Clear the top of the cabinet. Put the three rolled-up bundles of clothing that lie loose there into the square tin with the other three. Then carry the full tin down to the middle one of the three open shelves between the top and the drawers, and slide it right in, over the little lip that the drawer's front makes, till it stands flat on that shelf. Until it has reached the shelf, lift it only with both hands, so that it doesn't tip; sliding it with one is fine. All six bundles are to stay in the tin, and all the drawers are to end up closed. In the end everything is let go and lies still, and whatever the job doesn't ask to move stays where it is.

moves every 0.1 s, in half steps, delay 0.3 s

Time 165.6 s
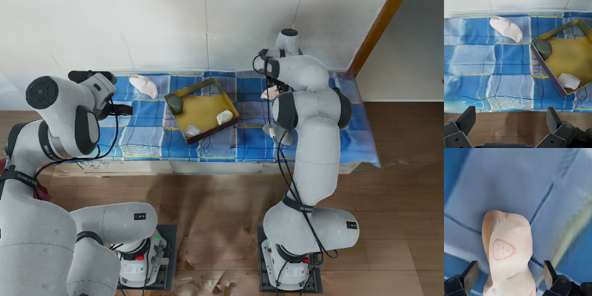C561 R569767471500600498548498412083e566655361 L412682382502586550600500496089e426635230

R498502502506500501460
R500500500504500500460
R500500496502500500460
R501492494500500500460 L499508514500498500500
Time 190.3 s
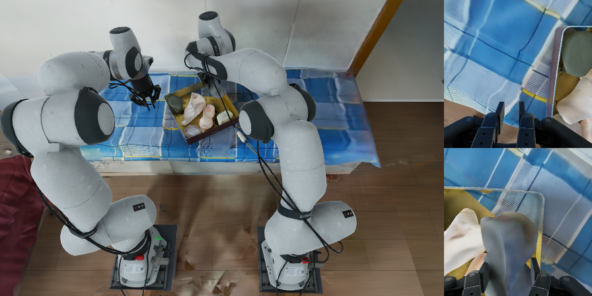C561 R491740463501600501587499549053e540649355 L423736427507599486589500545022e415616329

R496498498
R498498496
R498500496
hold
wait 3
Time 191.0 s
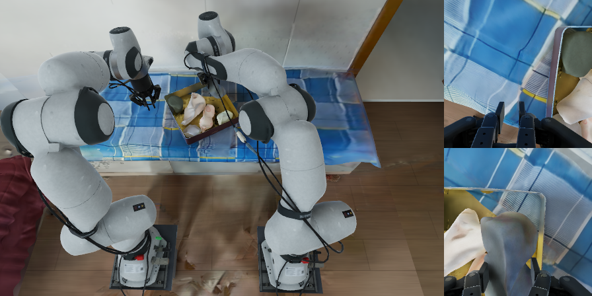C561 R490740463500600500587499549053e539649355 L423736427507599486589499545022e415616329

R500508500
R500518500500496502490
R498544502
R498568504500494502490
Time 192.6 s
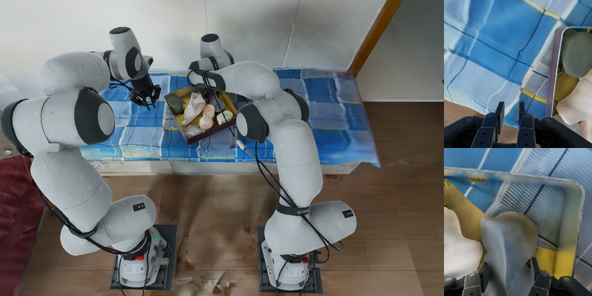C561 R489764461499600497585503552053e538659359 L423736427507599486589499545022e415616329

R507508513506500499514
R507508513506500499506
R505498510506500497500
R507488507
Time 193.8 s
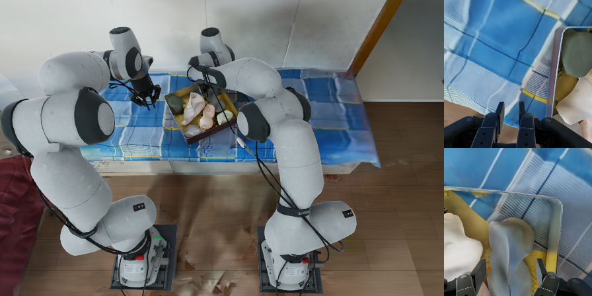C561 R489756464498600502585501552066e539655358 L423736427507599486589499545022e415616329

R508464426493456491460
R511474417493450491471
R514478411495446492481
R516478411495444492492
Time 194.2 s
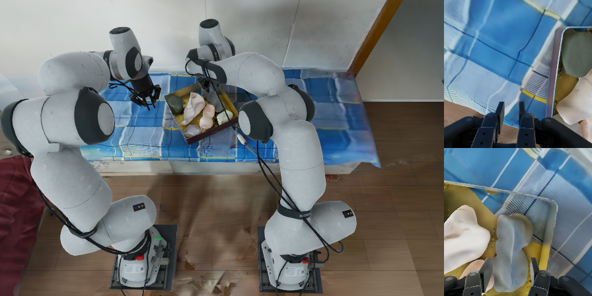C561 R489747462499600502579500561047e539650355 L423736427507599486589499545022e415616329

R517478415499442494500
R517478417499442494500
R517478417501442494500
R517478417501442494500
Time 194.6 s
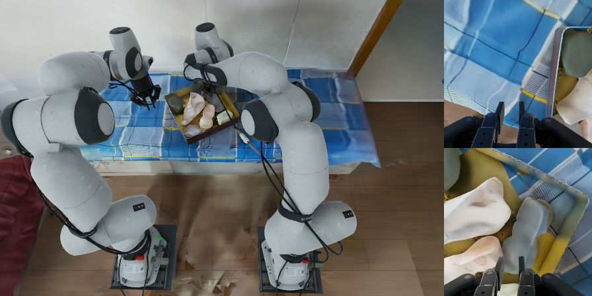C561 R489745452502600499560499580023e541642351 L423736427507599486589499545022e415616329

R515478419501442494500
R515476419501442494500
R515476421501442494500
R515476423503442494500
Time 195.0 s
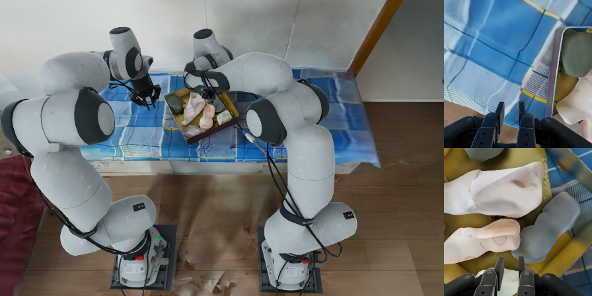C561 R490744442505600499535499594023e543635346 L423736427507599486589499545022e415616329

R517476425503444494500 L512502501
R517476425503444494500 L524502500
R516476427503444494500 L554506501
R516476433502448496500 L574510501
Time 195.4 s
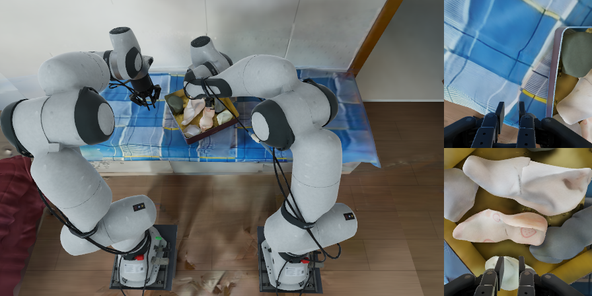C561 R490743432507600499507500600023e545629340 L423736427507599486589499545022e415616329

R515476447502458496500 L572510500
R514478457504464496500 L568512500
R511478467504470496500 L556510503
R511480471504474498500 L548510504
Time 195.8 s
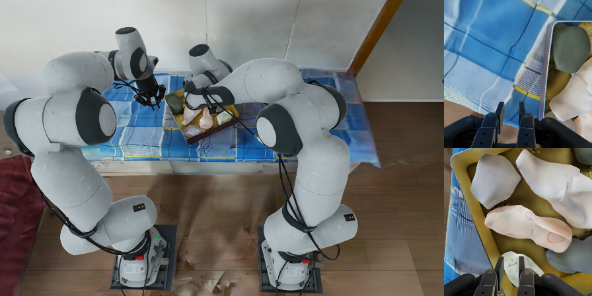C561 R491743423509600500480501598023e547623334 L430737427507599487589499545022e416616329

R508480477504478498500 L542510504
R508480481504482498500 L536508505500498500500
R507480485504486498500 L530508505
R505480486504486498500 L526508504
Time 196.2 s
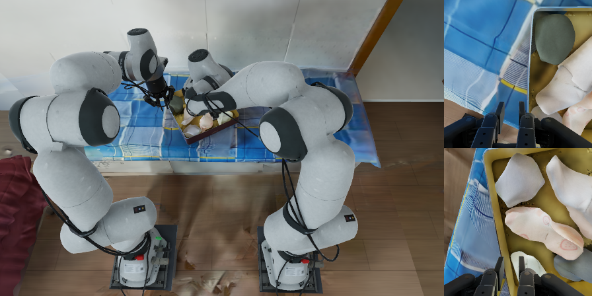C561 R492742417509600502466502594023e547620330 L438737426507599487589500545022e418617330

R505480488504488498500 L524506504
R505482490504488498500 L524506504
R505482490504488498500 L526506506
R505482492504490500500 L520506506
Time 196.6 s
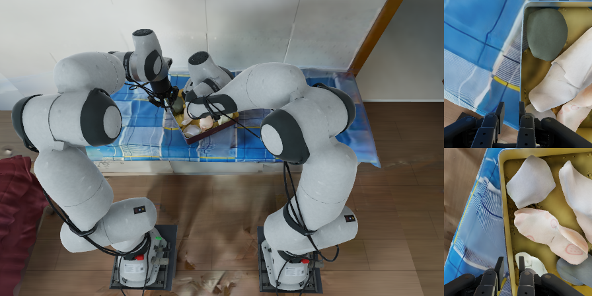C561 R492742415510599502460502592023e548619328 L442738426507599487589500545022e419617330

R502482496504494500500 L514506505
R502482498504496500500 L509506507
R502482500 L505504507
R502482500 L505504507
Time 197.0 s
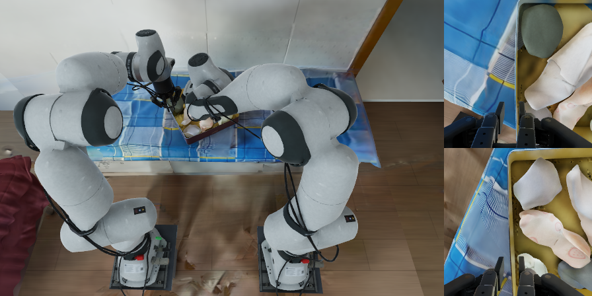C561 R492742414510599502456502590023e548618327 L445738426507599487589500545022e420617330

R502482500 L505504507
R502484500 L505504507
R502488500 L505502507
R502494500 L503500506
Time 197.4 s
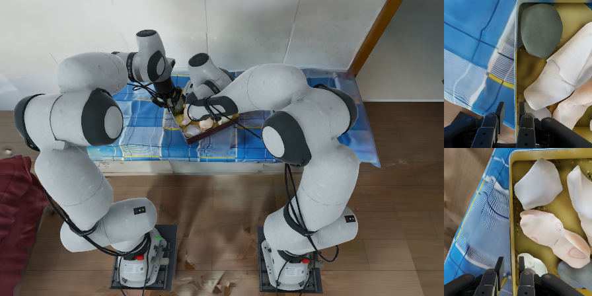C561 R493741413510599503455502589023e548618326 L445739426507599487589500545022e420617330

L499498506
L498498504
L496498502
L496500500
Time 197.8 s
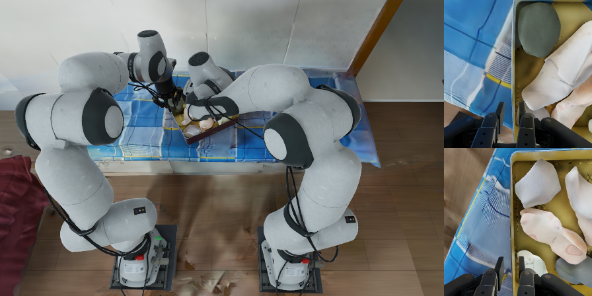C561 R493739413510599504455501589023e549617324 L446739426508599487589499545022e420617331

L496500498
L496500498
hold
hold
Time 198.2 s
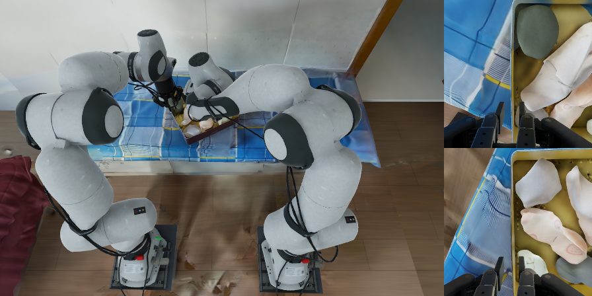C561 R493739413510599504455501589023e549617324 L446739427508599487589499546022e420618331

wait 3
R498510500 L498508496
R498518498 L499516494
R499540492 L501536490
R501558486 L501554488
R501570486 L501568490
R503576490 L503576492
R502554496 L502558496
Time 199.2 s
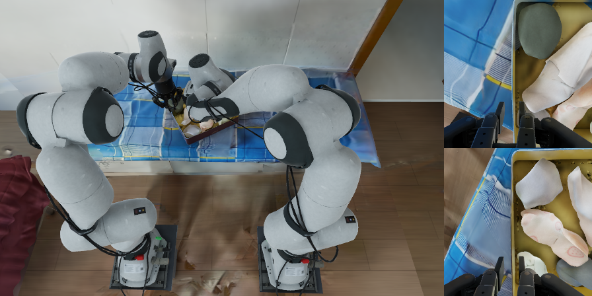C561 R493741413510599504454501589023e549618325 L446741427507599486589500545022e419618333

R500550500 L502552498
R498544502502506498500 L500544500
R498538502502506498500 L500538500
R496538500502506498500 L500536498
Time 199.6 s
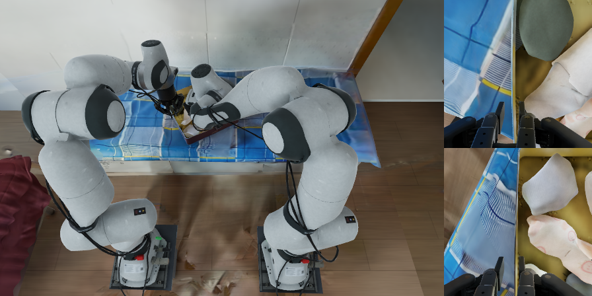C561 R493751411509599504452501588023e549620329 L446750425507599485589500545022e419621336

R496534500 L500532498
R498530500 L500530498
R498528502 L500526498
R498520502 L500520498
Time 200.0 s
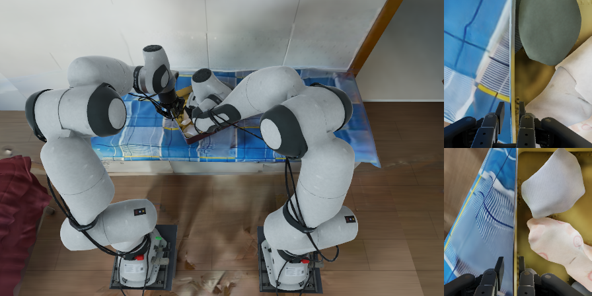C561 R493756411509599504453501588023e548622332 L446756425507599485589500545022e418623339

R498520502 L500520498
R498520502 L500520498
R498516502 L500516498
R498512502 L500512498
